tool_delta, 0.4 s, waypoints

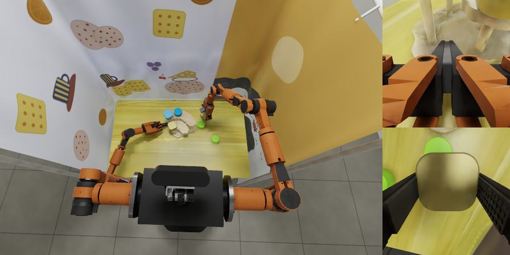R 111 1248 564, -6 100 -2, -34 0 94, 57. L -172 1350 538, 75 52 42, 48 1 -88, 0. Camera 1377, 1 93 35, 100 -1 0

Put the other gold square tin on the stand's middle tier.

R572490450502500478459 L498501500499499500500
